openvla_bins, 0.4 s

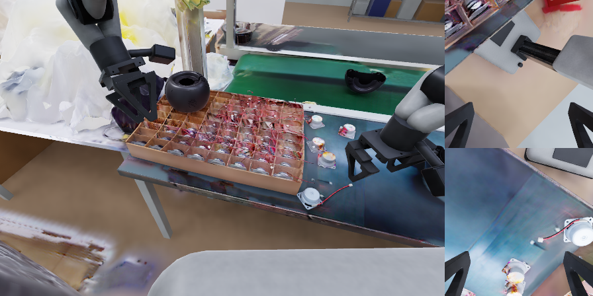R 307 48 447, 2 69 73, -97 19 -16, 89. L -148 -61 416, 38 87 31, 55 6 -83, 89. Base. Camera 459, -1 -70 -72

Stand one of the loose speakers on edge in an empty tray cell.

128 128 128 128 128 128 253 128 128 128 128 128 128 253 143 134 127
